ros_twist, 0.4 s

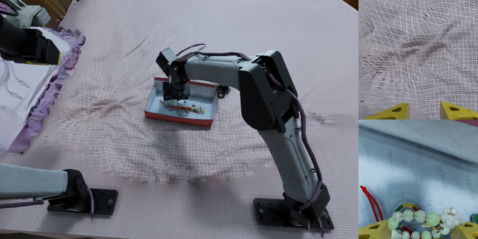R 413 59 44, 37 20 -91, 23 -97 -12, 44. L 278 361 310, 48 2 -87, 1 -100 -2, 22. Camera -69 -5 548, 59 6 -81, 6 -100 -3

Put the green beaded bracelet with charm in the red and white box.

right_twist: {linear: {x: 0.000, y: 0.000, z: 0.000}, angular: {x: 0.00, y: 0.00, z: 0.00}}
right_gripper: {position: 0.000}
left_twist: {linear: {x: 0.000, y: 0.000, z: 0.000}, angular: {x: 0.00, y: 0.00, z: 0.00}}
left_gripper: {position: 0.023}
